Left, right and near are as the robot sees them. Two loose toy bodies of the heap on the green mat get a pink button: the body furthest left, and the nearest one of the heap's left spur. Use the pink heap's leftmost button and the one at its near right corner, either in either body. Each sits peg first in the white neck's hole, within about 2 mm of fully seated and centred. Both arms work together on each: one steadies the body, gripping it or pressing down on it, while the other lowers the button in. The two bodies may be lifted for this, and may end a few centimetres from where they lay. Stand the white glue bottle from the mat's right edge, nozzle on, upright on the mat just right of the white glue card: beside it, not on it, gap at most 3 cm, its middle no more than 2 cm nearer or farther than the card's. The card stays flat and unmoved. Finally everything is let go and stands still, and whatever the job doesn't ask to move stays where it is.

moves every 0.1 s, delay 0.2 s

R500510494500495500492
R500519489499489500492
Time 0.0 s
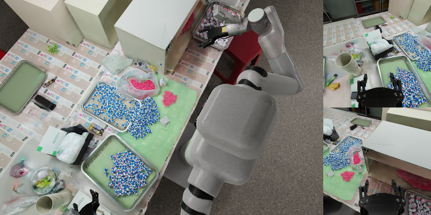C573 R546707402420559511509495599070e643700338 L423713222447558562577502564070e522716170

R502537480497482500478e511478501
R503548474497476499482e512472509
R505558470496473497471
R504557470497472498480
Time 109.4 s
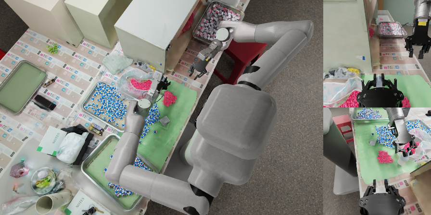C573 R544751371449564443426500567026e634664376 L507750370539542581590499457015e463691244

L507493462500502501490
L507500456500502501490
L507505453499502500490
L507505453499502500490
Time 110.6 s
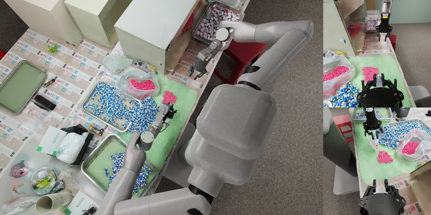C573 R544751371449564443426500567026e634664376 L514754330545542579587500450015e460688213

L500510500
L501509499
L501506499
L501503500
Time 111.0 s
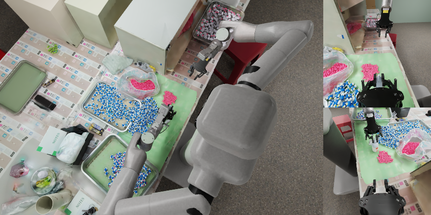C573 R544751371449564443426500567026e634664376 L514758330545542579587500450015e460690214

hold
hold
hold
L500501499500500500522
L500501499500500500522
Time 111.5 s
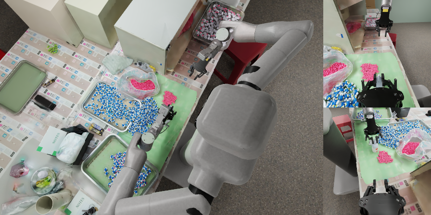C573 R544751371449564443426500567026e634664376 L514758330545542579587500450016e460691214

L500501499500500500517
hold
hold
hold
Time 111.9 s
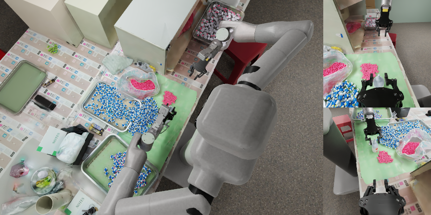C573 R544751371449564443426500567026e634664376 L515758330545542579587500450035e460690213

hold
L495496493
L492492486
L489489483
L489488483
L488486481
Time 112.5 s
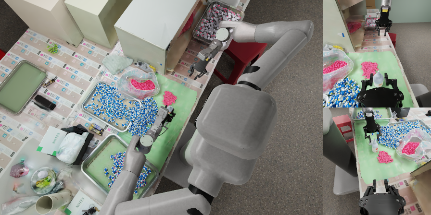C573 R544751371449564443426500567026e634664376 L512756325545542579587499450035e461687207

L487483478
L488484481
L489487485
L495492492
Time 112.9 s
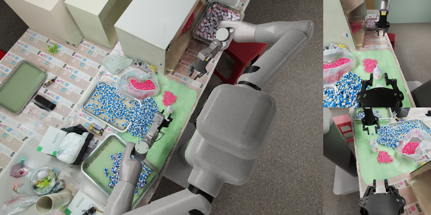C573 R544751371449564443426500567026e634664376 L507751317545542579587499450035e462683200

L498497498
hold
hold
hold
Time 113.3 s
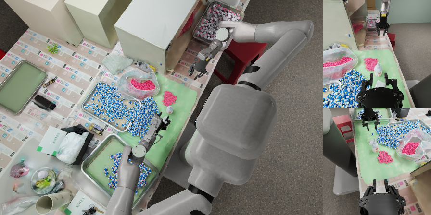C573 R544751371449564443426500567026e634664376 L506749315545542579587500451035e463681197

hold
hold
hold
hold
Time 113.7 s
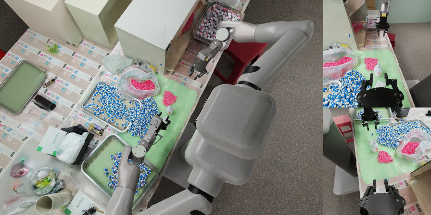C573 R544751371449564443426500567026e634664376 L506749316545542579587500451035e463681197

hold
hold
hold
hold
